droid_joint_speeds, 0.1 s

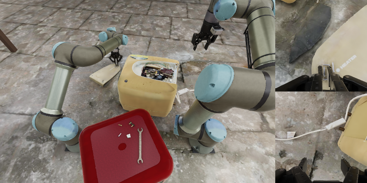R joints 76 -97 86 -79 -90 -23, 451 -377 399, -1 0 -100, -17 99 0, 70. L joints 69 -37 51 -84 -102 -35, 703 218 48, -40 -7 -92, -29 96 5, 12. Camera -271 1 888, 61 1 -79, 1 -100 -1

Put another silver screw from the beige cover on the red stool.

[0.00, 0.00, 0.00, 0.00, 0.00, 0.00, 0.20, 0.00, 0.01, 0.00, -0.01, 0.00, 0.00, 0.86]
